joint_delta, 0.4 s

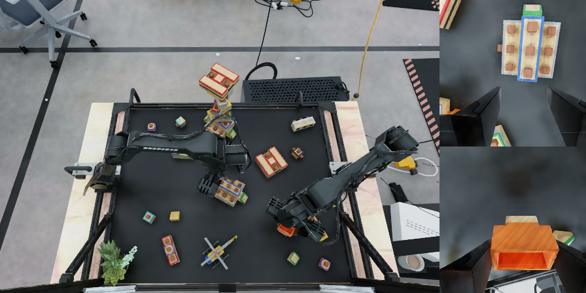R joints 32 84 52 -39 -9 155, -183 -211 74, -29 18 -94, -53 -85 0, 52. L joints -1 121 114 -75 -1 24, -6 18 141, 1 -16 -99, -90 43 -7, 46. Camera -295 17 1010, 41 0 -91, 0 -100 0

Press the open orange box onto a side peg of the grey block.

R500500500500500500459 L490611609420499524499
